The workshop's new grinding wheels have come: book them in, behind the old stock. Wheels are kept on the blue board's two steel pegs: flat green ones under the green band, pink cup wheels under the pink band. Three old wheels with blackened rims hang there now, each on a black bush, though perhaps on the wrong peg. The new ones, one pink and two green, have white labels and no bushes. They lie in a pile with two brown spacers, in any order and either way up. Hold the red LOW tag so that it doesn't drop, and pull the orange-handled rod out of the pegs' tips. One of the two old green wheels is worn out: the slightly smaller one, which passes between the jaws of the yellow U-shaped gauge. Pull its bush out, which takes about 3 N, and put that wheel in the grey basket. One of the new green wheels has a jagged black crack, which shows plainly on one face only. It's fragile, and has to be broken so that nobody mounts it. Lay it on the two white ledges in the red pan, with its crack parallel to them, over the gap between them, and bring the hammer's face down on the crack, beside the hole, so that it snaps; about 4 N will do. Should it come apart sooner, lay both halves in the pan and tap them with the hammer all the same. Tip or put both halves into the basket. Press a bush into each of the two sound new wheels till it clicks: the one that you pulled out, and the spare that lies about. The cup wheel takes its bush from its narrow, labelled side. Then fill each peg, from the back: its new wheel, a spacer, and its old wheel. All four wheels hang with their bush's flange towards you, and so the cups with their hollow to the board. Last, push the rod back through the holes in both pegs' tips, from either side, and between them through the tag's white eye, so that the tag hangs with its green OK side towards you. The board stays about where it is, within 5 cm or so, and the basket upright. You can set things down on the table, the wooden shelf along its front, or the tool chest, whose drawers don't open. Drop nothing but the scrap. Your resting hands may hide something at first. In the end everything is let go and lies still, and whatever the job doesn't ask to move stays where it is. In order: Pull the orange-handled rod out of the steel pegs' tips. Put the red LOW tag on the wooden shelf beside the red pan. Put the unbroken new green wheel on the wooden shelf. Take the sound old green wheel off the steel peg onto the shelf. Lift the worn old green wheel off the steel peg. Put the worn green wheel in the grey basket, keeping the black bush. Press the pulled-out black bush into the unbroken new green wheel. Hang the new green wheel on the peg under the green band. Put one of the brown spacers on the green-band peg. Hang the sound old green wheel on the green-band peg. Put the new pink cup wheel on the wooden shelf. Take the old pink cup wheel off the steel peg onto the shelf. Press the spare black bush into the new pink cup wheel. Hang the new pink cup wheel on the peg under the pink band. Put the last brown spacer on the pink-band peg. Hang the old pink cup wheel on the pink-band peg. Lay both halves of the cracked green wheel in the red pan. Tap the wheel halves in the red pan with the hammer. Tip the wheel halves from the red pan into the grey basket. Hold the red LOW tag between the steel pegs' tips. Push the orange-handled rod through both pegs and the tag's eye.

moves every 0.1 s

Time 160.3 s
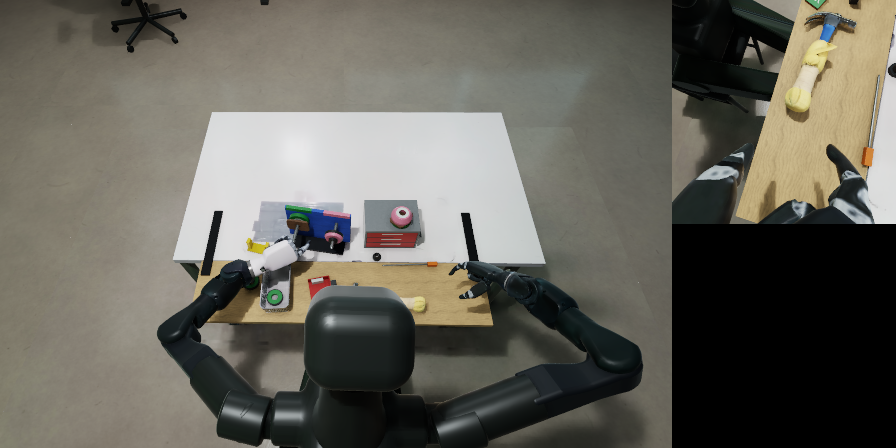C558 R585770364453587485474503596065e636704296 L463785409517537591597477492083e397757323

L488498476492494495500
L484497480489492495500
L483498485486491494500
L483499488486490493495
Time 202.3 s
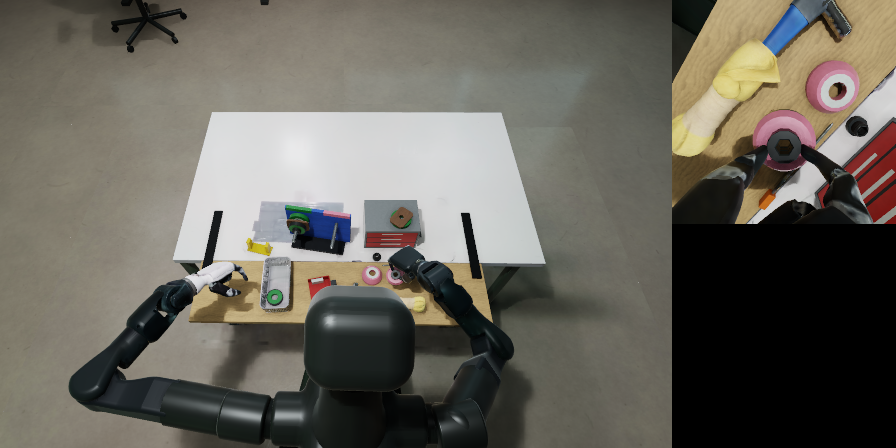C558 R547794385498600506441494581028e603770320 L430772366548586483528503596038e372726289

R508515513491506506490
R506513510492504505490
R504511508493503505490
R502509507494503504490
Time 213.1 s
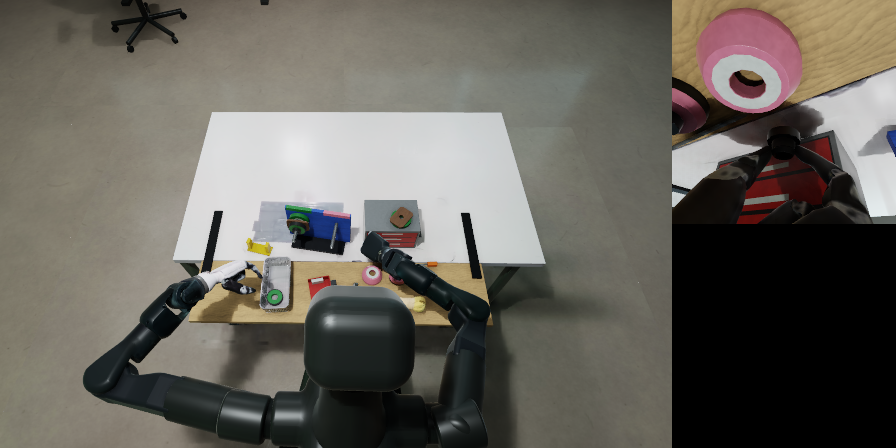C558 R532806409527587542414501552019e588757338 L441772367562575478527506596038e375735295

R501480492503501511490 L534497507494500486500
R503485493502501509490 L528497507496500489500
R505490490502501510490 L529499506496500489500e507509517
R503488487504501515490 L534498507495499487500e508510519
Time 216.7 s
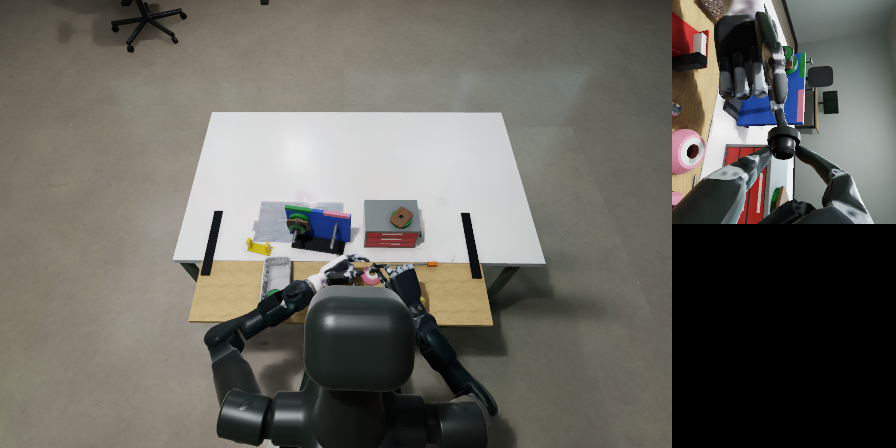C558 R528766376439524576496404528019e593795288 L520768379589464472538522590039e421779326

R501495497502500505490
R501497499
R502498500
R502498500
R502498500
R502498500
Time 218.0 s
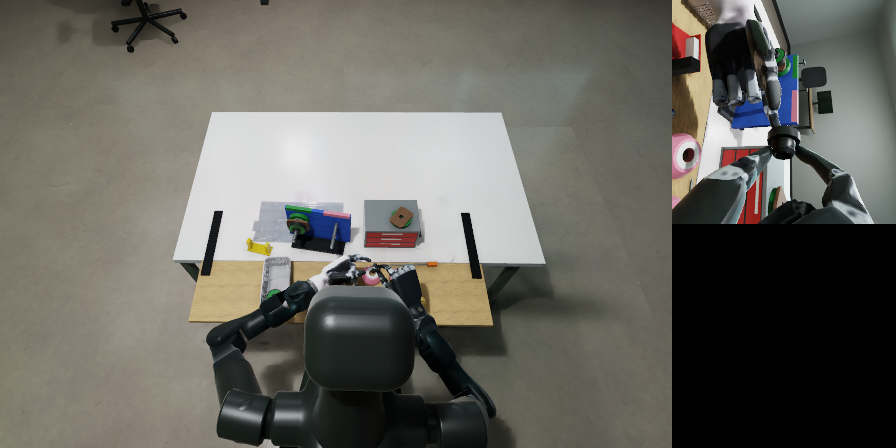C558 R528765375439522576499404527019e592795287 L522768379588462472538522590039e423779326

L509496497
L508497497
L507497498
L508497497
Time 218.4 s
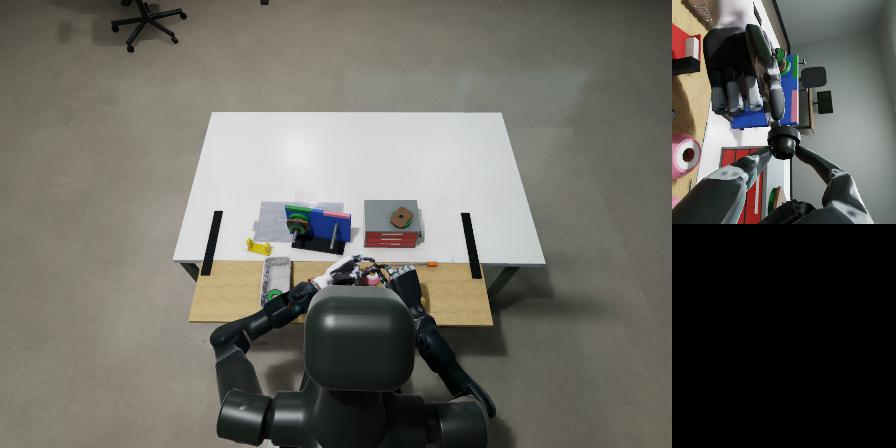C558 R528765375439522576499404527019e592795287 L524767378588461473538522590039e425780326

L507497497
L506497498
L506497498
L504497499501500501460
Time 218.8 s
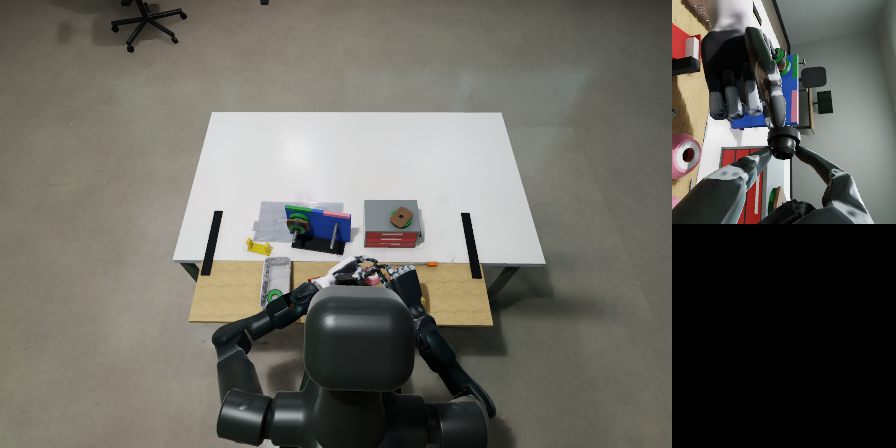C558 R529765376439522576499404527019e592795287 L526766377588460473538523590034e426781326

L503498499501500501460
L501499500501500501478
L501499500501500501478
L501499500501500501478
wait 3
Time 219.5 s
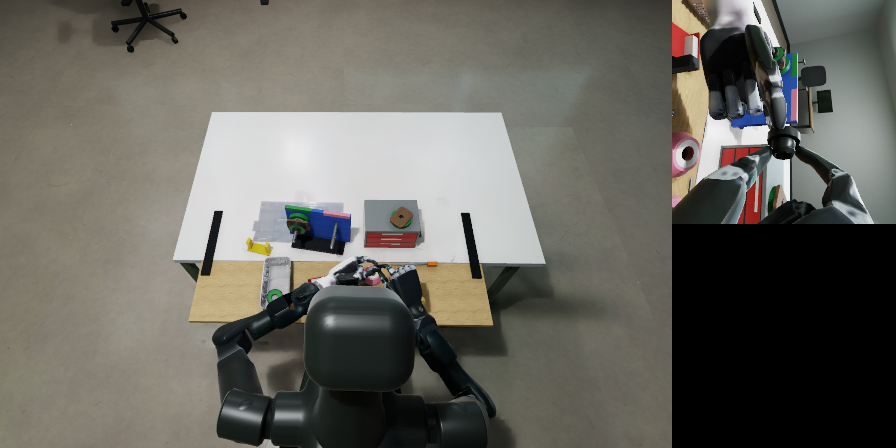C558 R529765376439521576500404527019e592795287 L527766377588461473538522590028e426780327

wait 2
L500500501500500500514
L500500501500500500510
L500499500500500500508
hold
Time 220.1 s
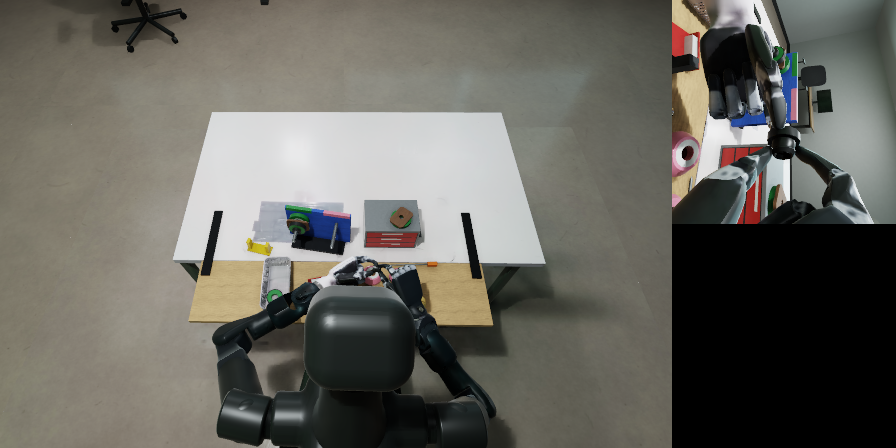C558 R529764376439521577500404527019e593795287 L527766377588461473538522590029e426780327

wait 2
L501500500
L503500499
L502500499499500499470
L502500499500500499470
L502500499500501499478
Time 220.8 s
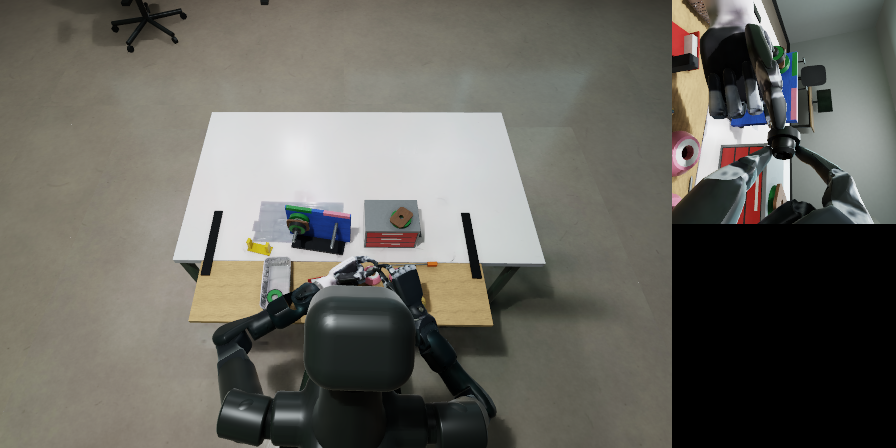C558 R529765376439521577500404527019e593795287 L527766377588461473537522590028e427780327

L502500498500501500478
L502499498500500500478
L502499498
hold
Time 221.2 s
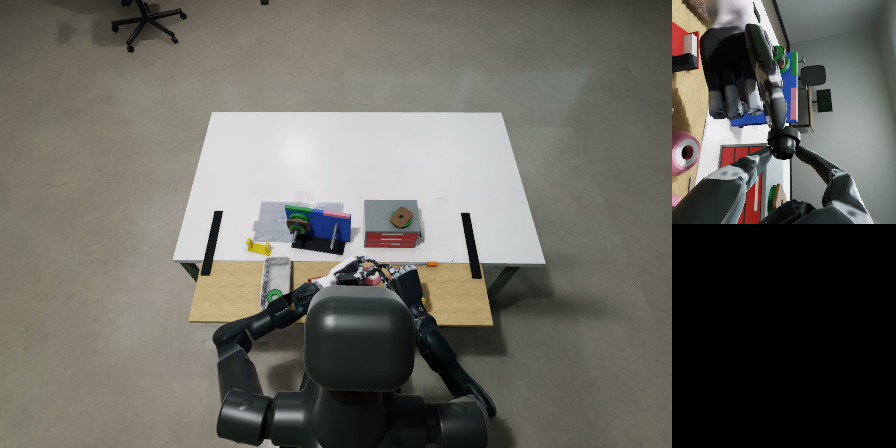C558 R529764376440521577500404527019e593795287 L527766377588461473537522590028e427780327

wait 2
R499500500500500501524
R499500500500500501524
R499500500499500500515
R503501503499501500505
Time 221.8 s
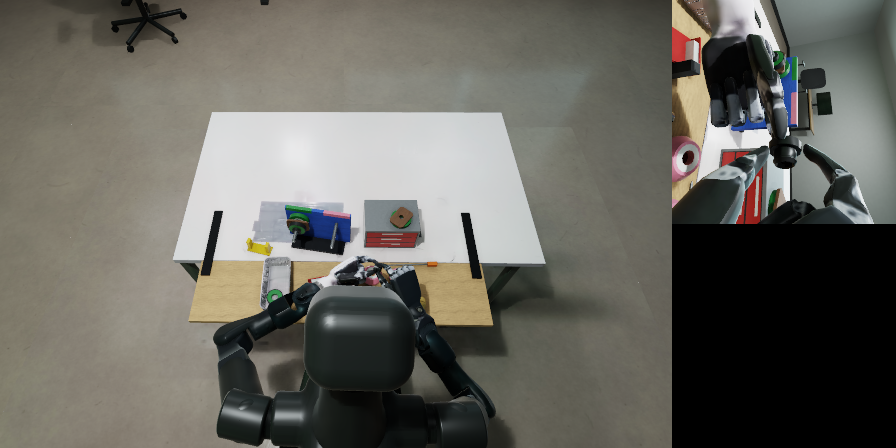C558 R528764375438521576500404527031e592795287 L527766377588461474537522590028e427781327

R504500503
R504500503
R503500502
R507499496
R510497492
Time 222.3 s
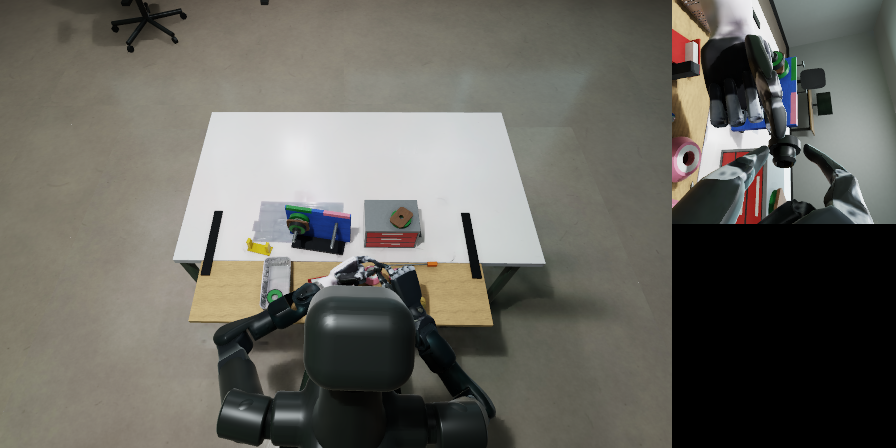C558 R528764374438520576501404527031e592795286 L528766377588461473537522590028e427781327

R511498490
R507501494 L498500502
R506502495 L498500502
R506500495
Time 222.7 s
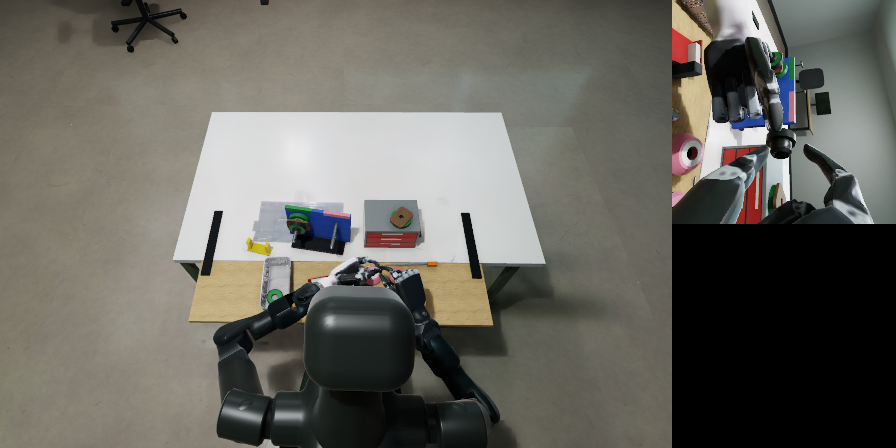C558 R530763372438520576501404526031e594795284 L528766377588461473538522590028e427781327

R507500494
R506501494
R506501494
R506500495
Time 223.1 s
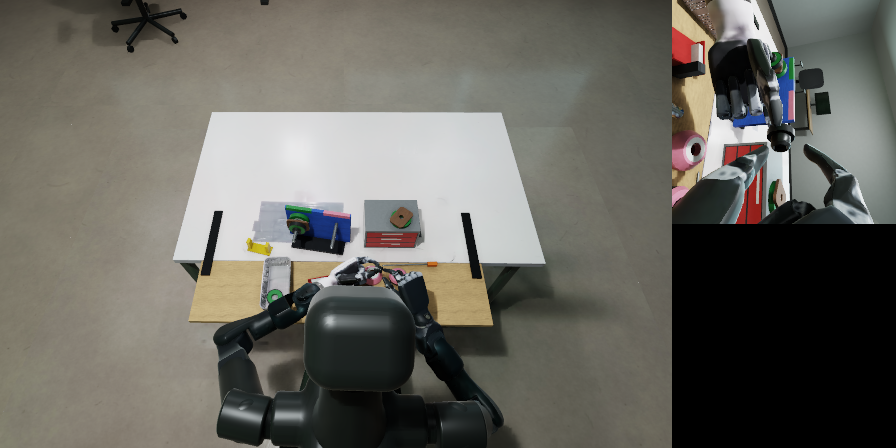C558 R533762369438520576501404526031e596795281 L528766377588461473538522590028e427781327

R504501497
R502502499
R501502500
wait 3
R506502500496500499500 L500501500501501502490
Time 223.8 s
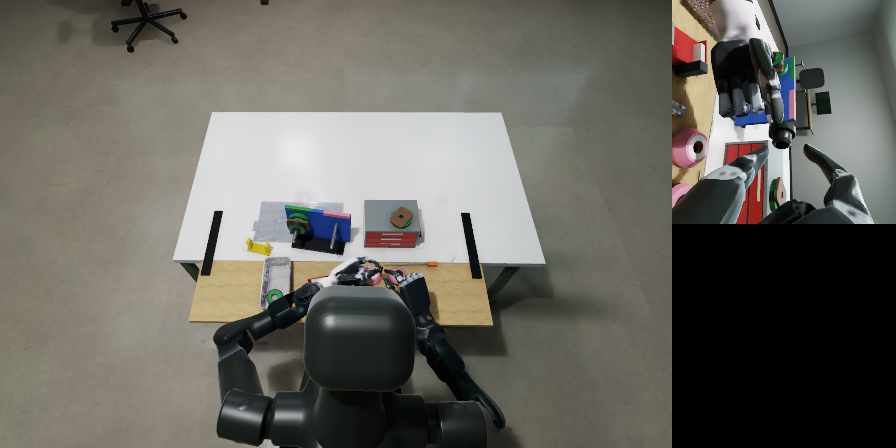C558 R533762369438521575501404528031e598794280 L528766376588461472538522590028e427780327

R510502500493500498500 L500503501503502504490
R519502499489499496500 L500506503506503508490
R525503498485498495500 L500510506509503512490
R530502498483499493500 L499511507510504515490
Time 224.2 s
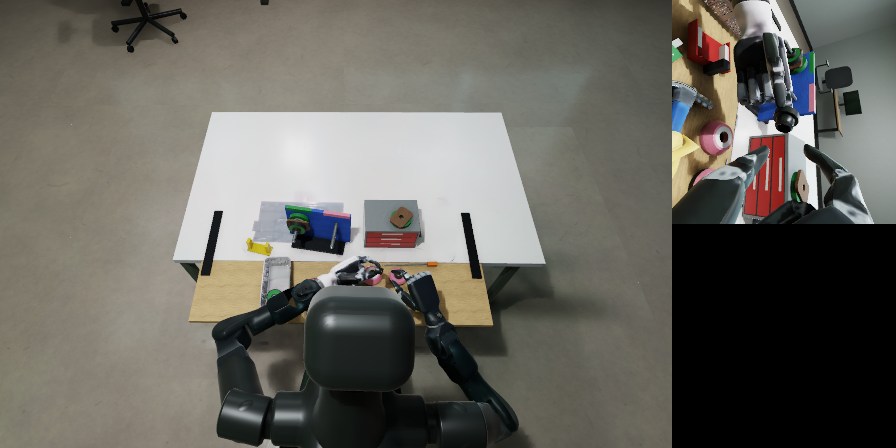C558 R540764368437537568497411546031e605790279 L528769377590474465540518590028e426777330

R530502498483499492500 L499511507511504515490
R529501498484498493500e527480498 L499511508512504516490
R530501499484498493500e524480500 L499512508511504516490
R530500500484499493500 L499511507511505516490
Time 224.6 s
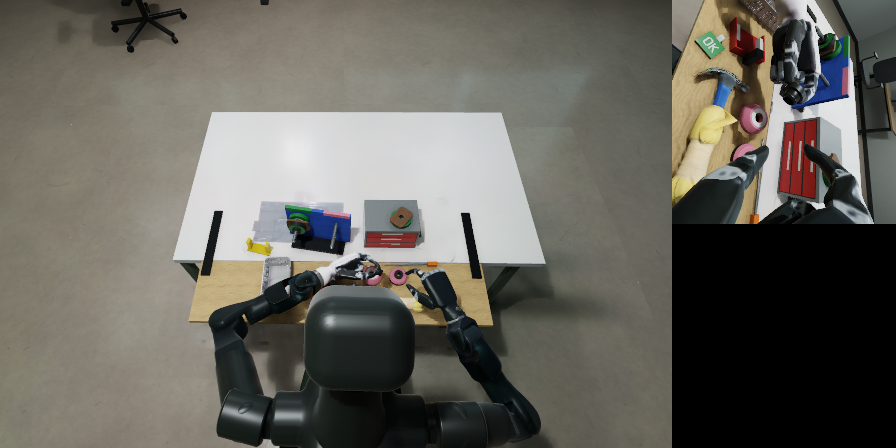C558 R551766367438557553490427568031e615782278 L529774379590499457542512590028e425770336

R529501500484499493500 L499510507511505515490
R530500500484499493500 L499510508511504515490
R531499501485499492500e522472507 L499511508511504516490
R531499502485499492500e520472509 L499511507511505516490e501473517
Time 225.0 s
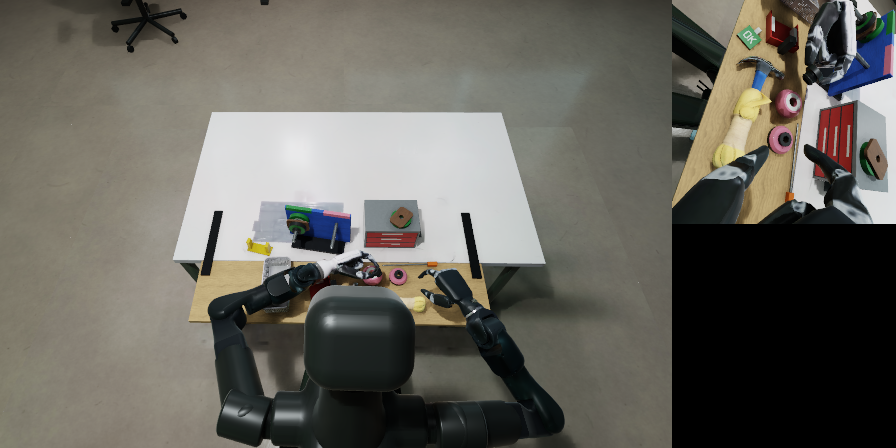C558 R561768365441573534483447583031e625771280 L529779381585523453546507588028e425762341

R530499503484499494500 L499510507512505516490e502472517
R530500503484499493500 L498510508513505516490
R532499504484499493500 L499509508512504515490
R532498504484499493500 L499510507511504516490
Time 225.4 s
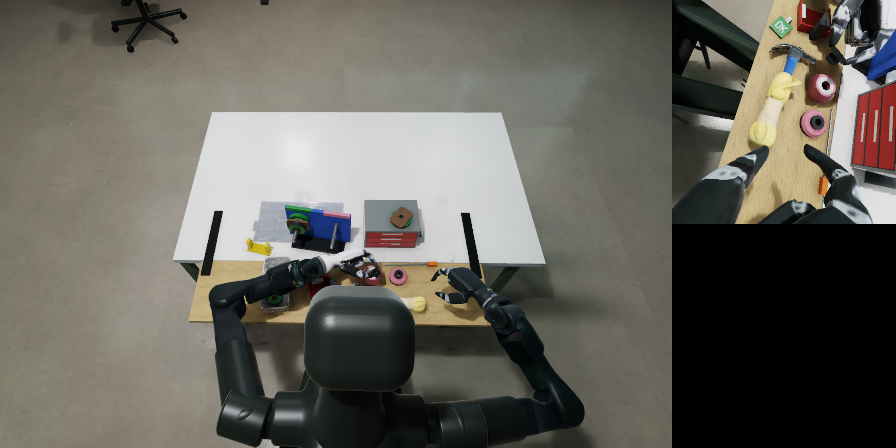C558 R570770364444581514478468592031e631761283 L528783383576545454551503586028e427754346

R532498504484499493500 L500511507511505516490
R530497504484499493500 L500510507511505515490
R530497505484499493500 L500510507511504515490e511473513
R524495505488499495500 L501510505511505515490e513472513
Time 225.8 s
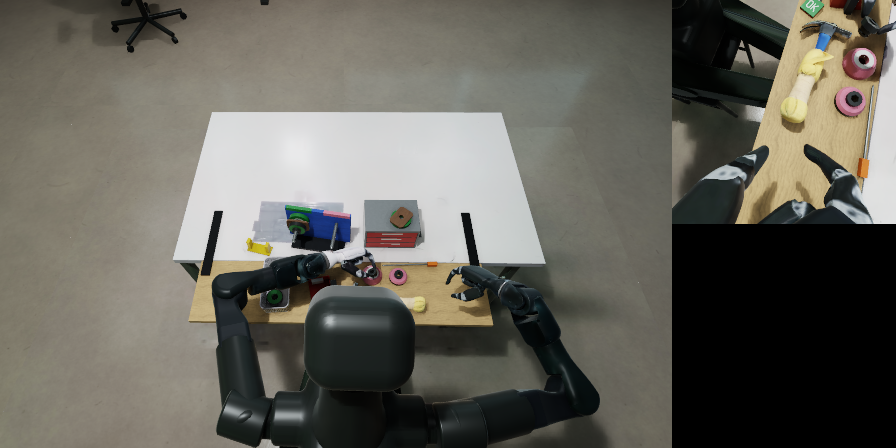C558 R582772363451586489474498597031e635750288 L527789385560569459556501583028e430746350

R517494506493500496500 L501510506512505516490
R508495505497500498500 L501509508512505516490
R503496503 L502510506512505515490
R500497502e502492501 L502510506512505515490
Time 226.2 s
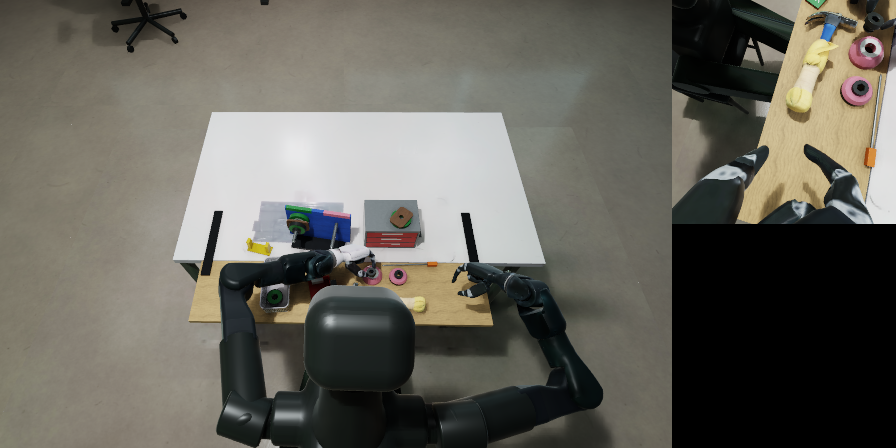C558 R586771364453587485474503597031e636746291 L527793388544584467560499580028e435739354

Re503492500 L502510505510505514490e521478509
R501499502 L502505503506503508490e516480507
R501498502 L502504505505502505490
L501505506504501504490
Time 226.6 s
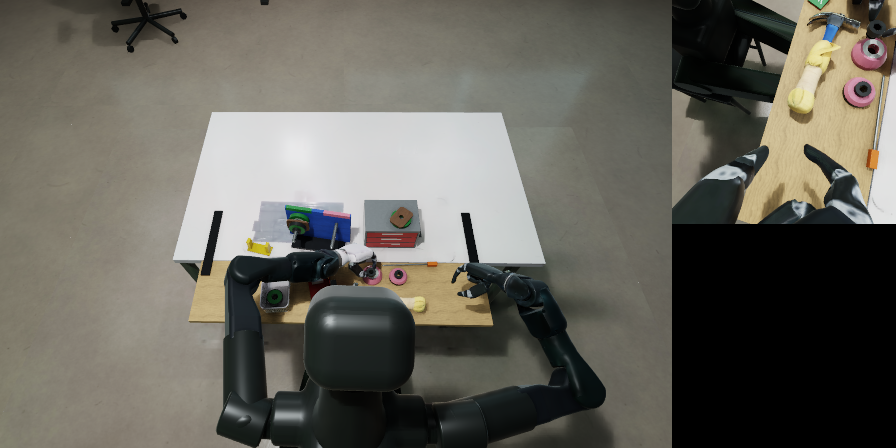C558 R585772364453586483474504596032e636744290 L527797389531592475564500577028e441733356

L501507505503501504490
L501506504503501504490
L501505505502501503490e511491503
Re503492499 L501506505e511492503
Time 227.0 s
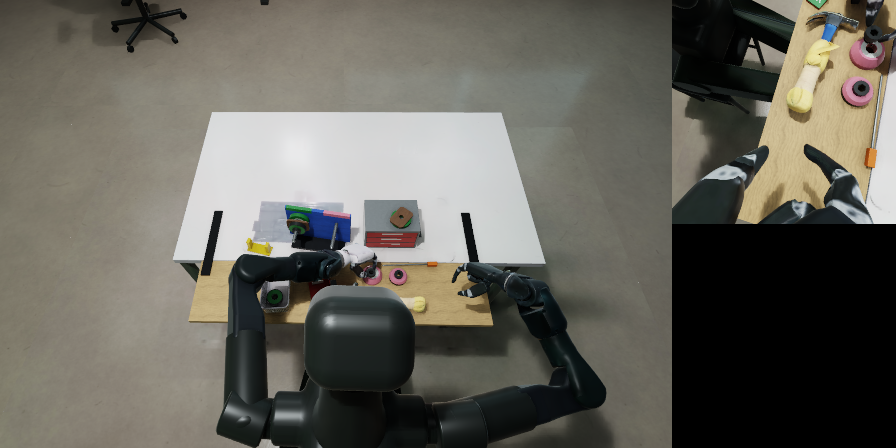C558 R585771364453587484474504596032e636744290 L527800390527593477565500576028e444732356

Re503491499 L501503505
L501500503
hold
hold
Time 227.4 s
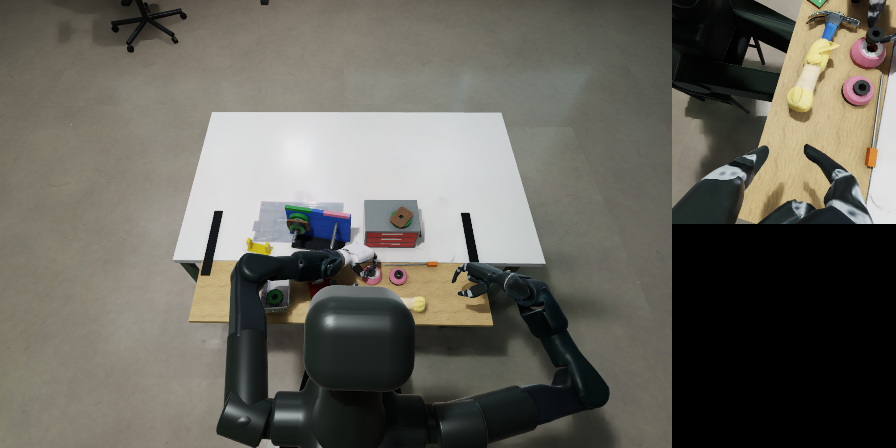C558 R586771364453587484474504596032e637742290 L527801391526594477565500576028e446731357

hold
L502501502
L503503502
L503504502
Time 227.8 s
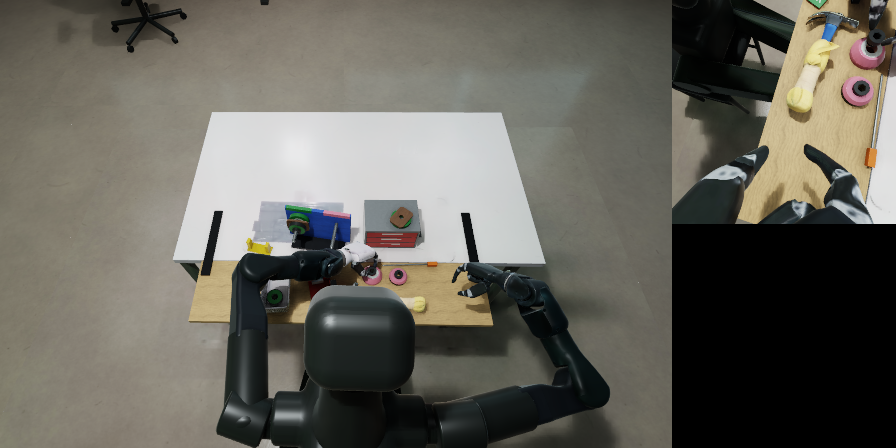C558 R586771364453587484474504596032e637742290 L528801392526594478565500576028e447731357

L502504502
L501506502e509496501
L501508503e509496501
L500508503
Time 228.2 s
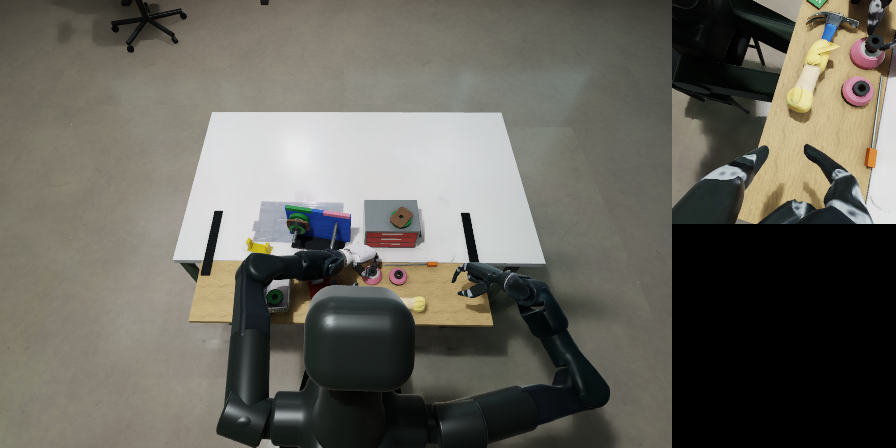C558 R585771364453587484474504596032e637742290 L529803393526594477565500576028e449731357

L501505505
L500505502
L499503500
L499503499
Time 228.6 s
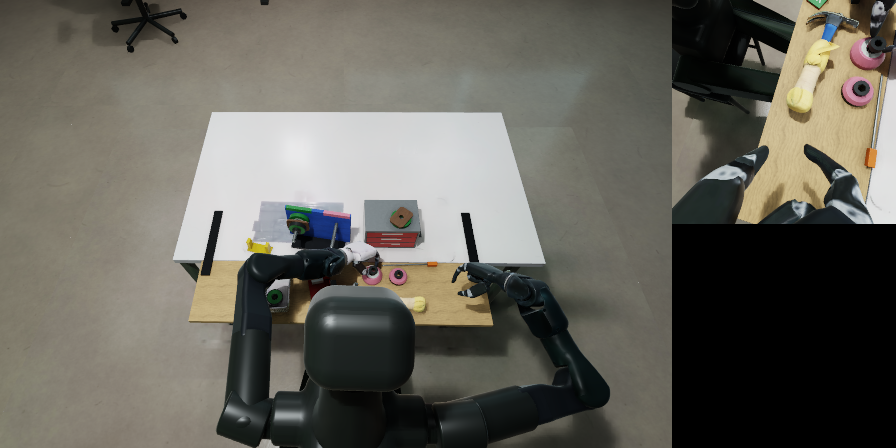C558 R585771364453587484474504596032e637742290 L530803394526594478565499576028e450731357

L499503499
L499503499
L499503499
L499503499
L499502499
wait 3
L500501501
L500503500
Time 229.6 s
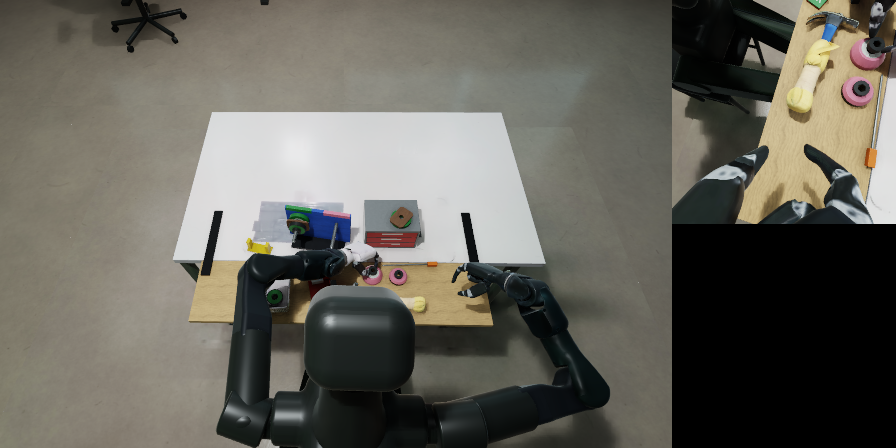C558 R585771364453587484474504596032e637742290 L529804394526594478565500576028e450732357

L500505500
L501507499
L500506500
L500507500
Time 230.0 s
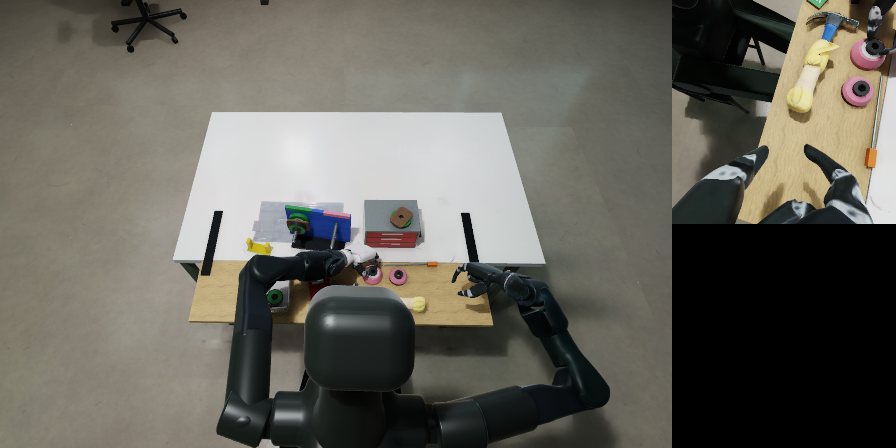C558 R585771364453587484474504596032e637742290 L529806394526594478565500576028e451733357

L500504499e505497501
L500503499e504496501
L499503499
L499503499
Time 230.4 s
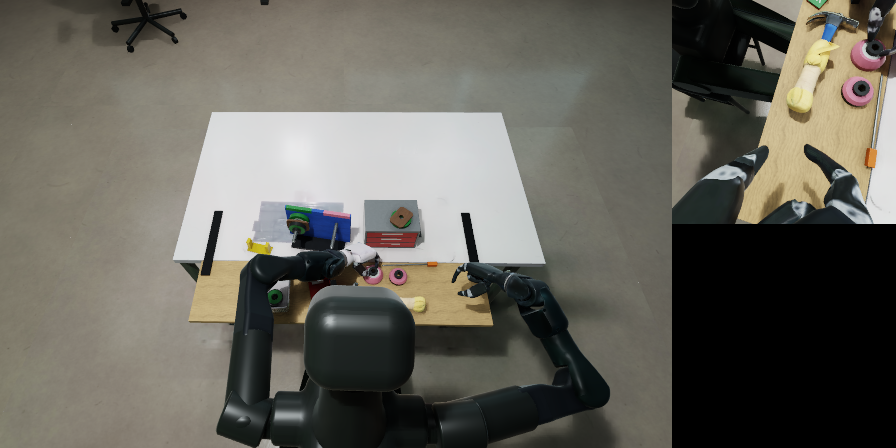C558 R585771364453587484474504596032e637742290 L530806394527594478565499576028e452733357

L499503499
L499502498
L499502498
L499502499
L499502500
L499502499
L499502499
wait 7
L499501499500500500518
L499501499500500500518
L499501500501500500513
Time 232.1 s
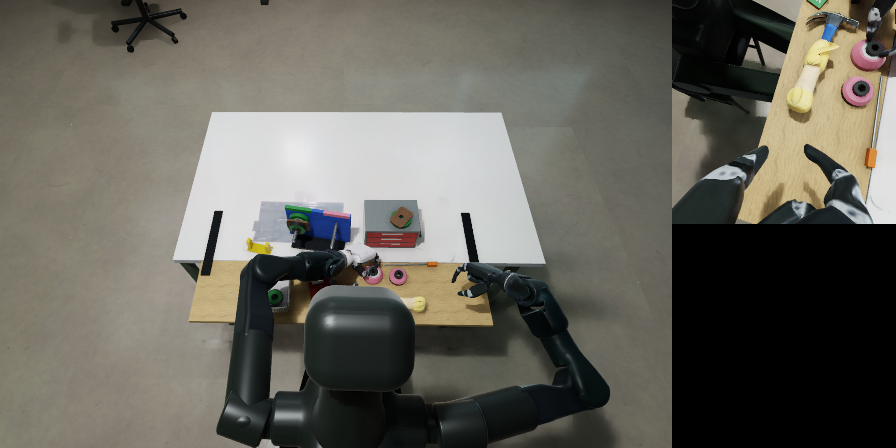C558 R585771364453587484474504596032e637742290 L529807394526594478565499576032e452733357

hold
hold
hold
L502496501
L504493501
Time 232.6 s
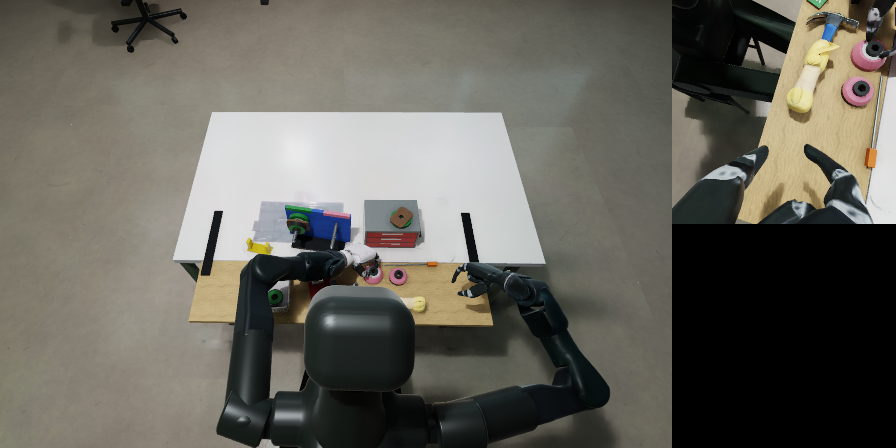C558 R585771364453587484474504596032e637742290 L530807394526594479565499576034e452733357

L505490502
L506488503500500500500
L506489503500500499472
L506490503501500499472
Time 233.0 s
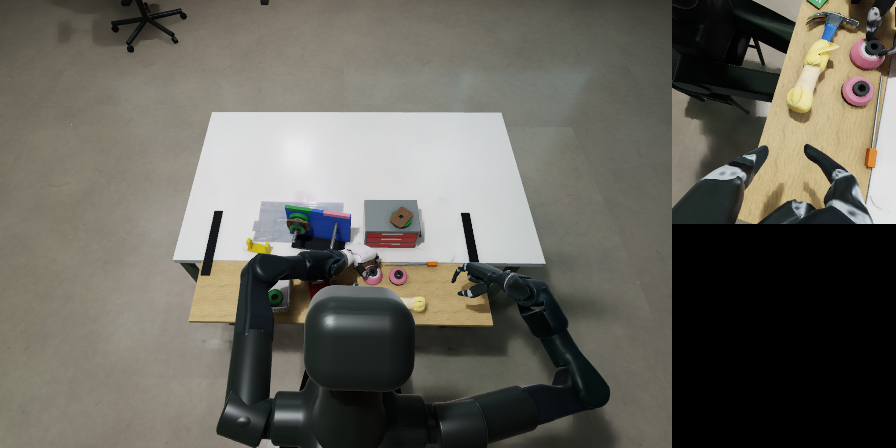C558 R585771364453587484474504596032e637742290 L530806394525594477565501576029e452732357

L505491503501500498487
L505491503501501498487
L504491503501501498487
L504493503
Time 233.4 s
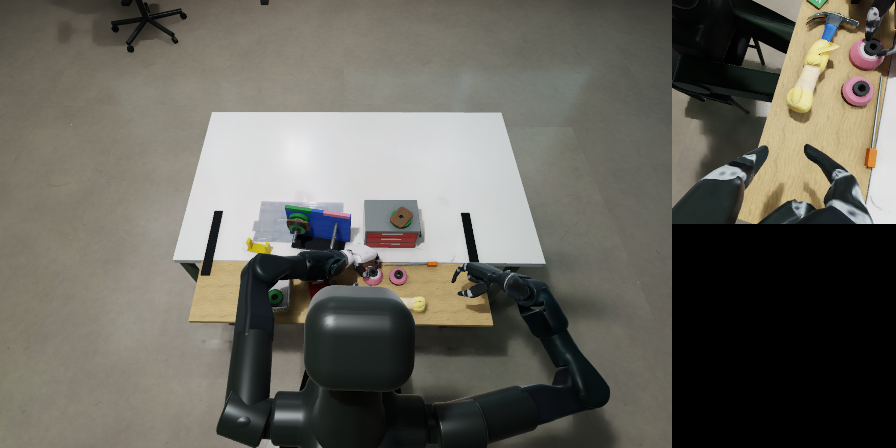C558 R585771364453587484474504596032e637742290 L530806393525594477565501576028e452732357

L503496503e505494501
L502500503e506496501
L500503503
L500504501
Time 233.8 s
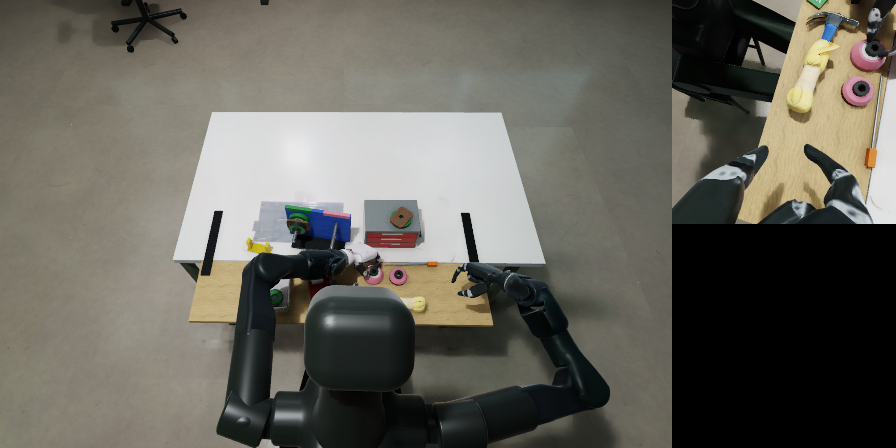C558 R585771364453587484474504596032e637742290 L530806394526594477566500575028e454731357

L500504501
L500500501
L500497500500499500490
L500494501
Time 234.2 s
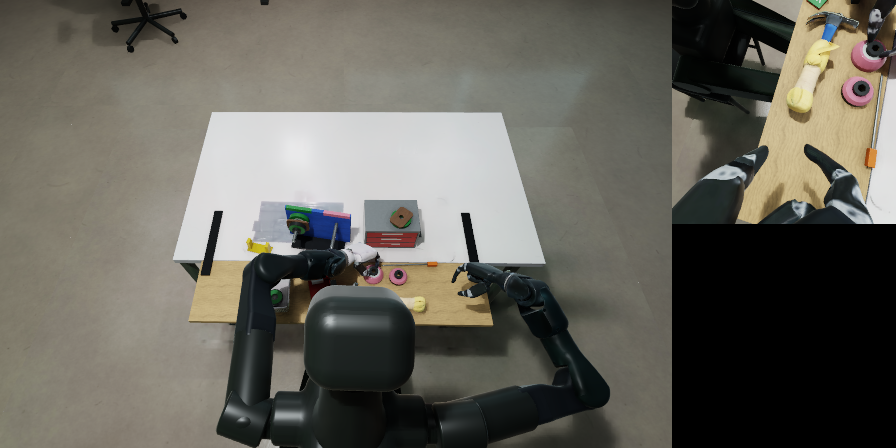C558 R585771364453587484474504596032e637742290 L530806394526594478565500576028e454731357

L500493501
L500494501501500500522
L500496501501500500522e502493501
L500498501500500500511e503495501
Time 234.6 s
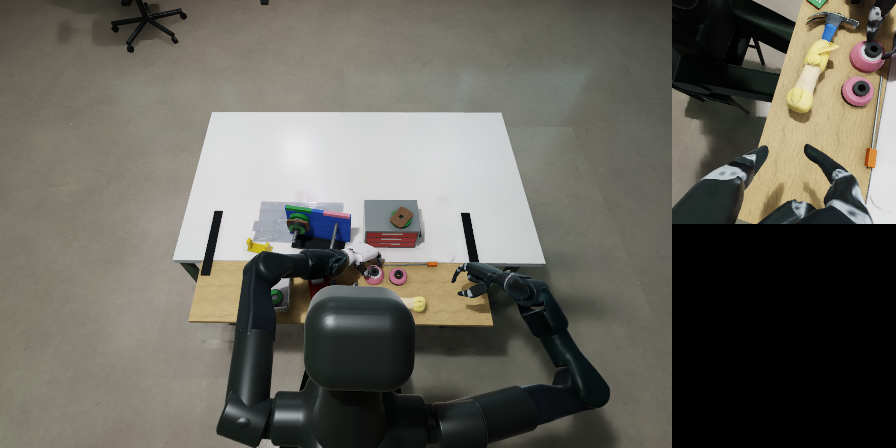C558 R585771364453587484474504596032e637742290 L531805394526594478565500576037e455729357

hold
hold
hold
L500502500
L499505499
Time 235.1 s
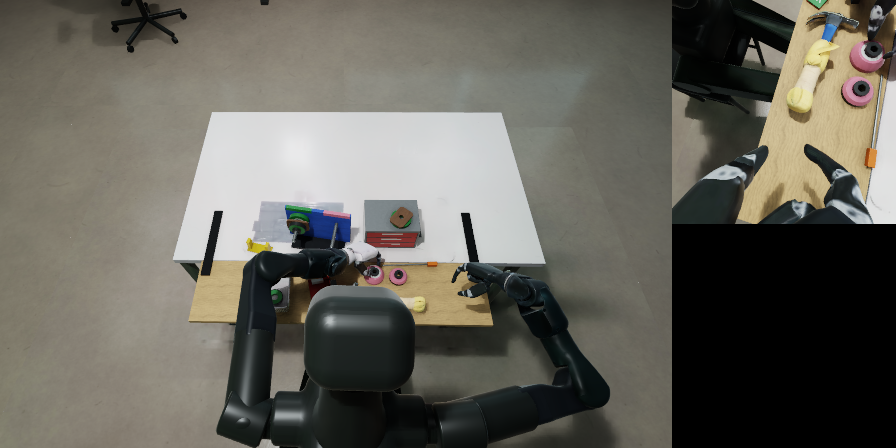C558 R585771364453587484474504596032e637742290 L531804394526594478565500576037e455729358

L499507499
L499508498
L498510498
L499509497
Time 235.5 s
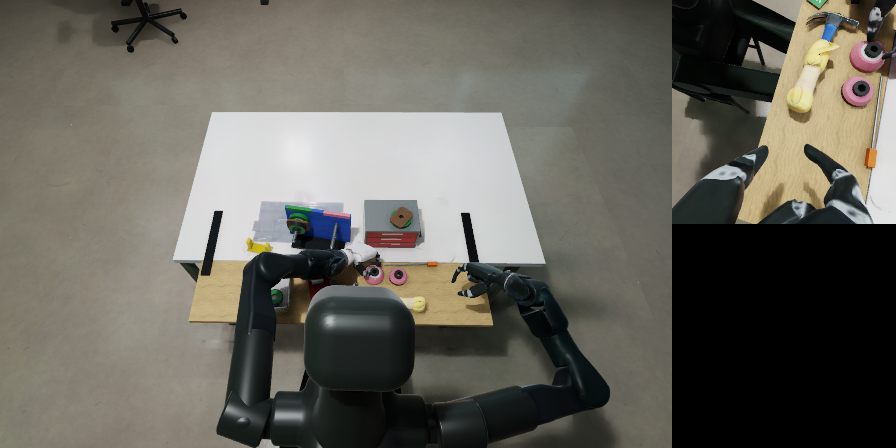C558 R585771364453587484474504596032e637742290 L530806395526594478564500576037e455730357

L500506498500501500460
L500504498500501500460
L500504498500501500479
L500504498500501500479
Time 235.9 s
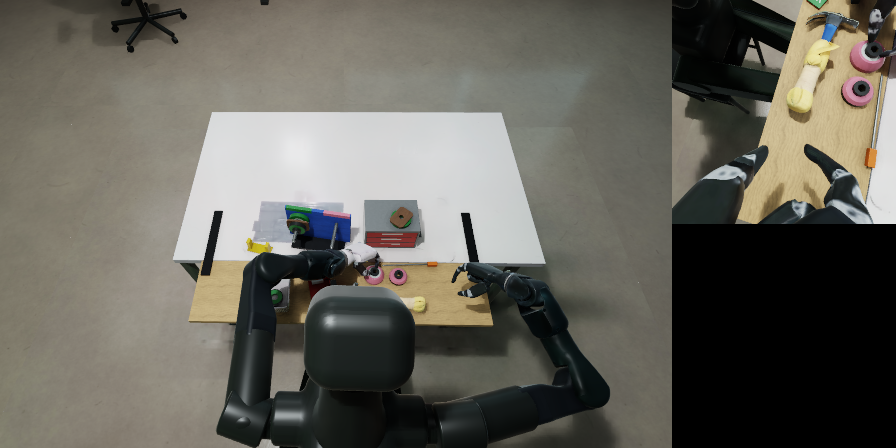C558 R585771364453587484474504596032e637742290 L530806395527594478565499576027e455730357

L499504498500501500479
L499504498e503498500
L500503498e503497500
L499502498
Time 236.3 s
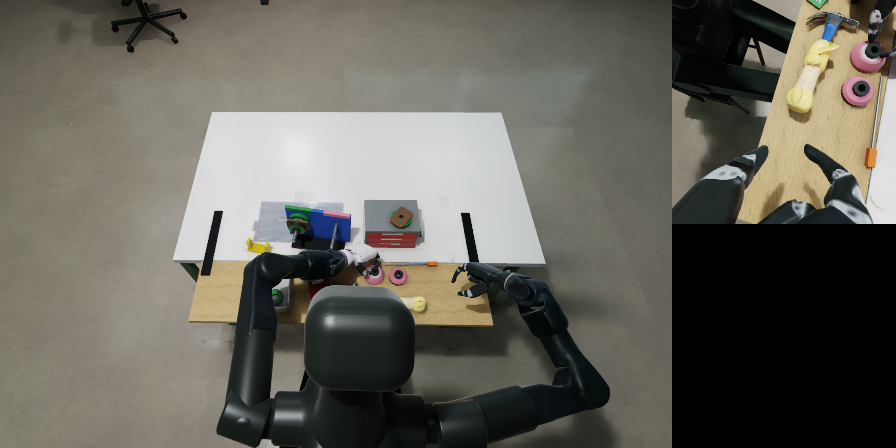C558 R585771364453587484474504596032e637742290 L530807395527594479566498575027e455730357

L499502499
L499502499
L499502499
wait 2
L499502499
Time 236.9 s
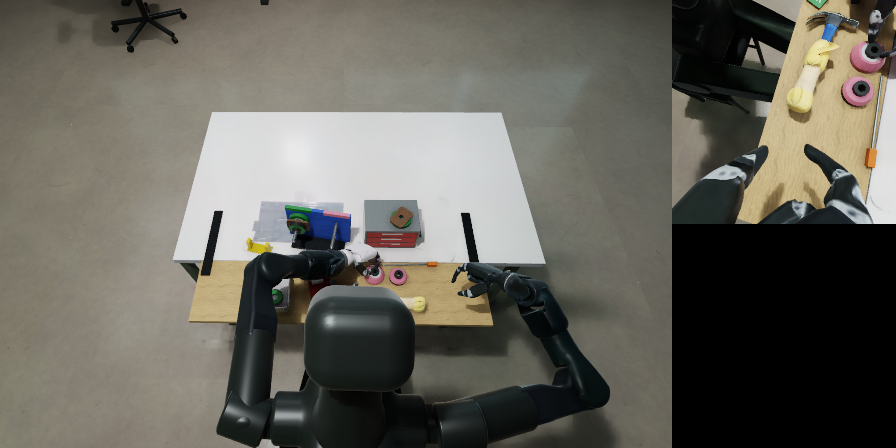C558 R585771364453587484474504596032e637742290 L530807395527594479566498575027e455730357

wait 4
L499495499
L499489499
L499484500
L501479501
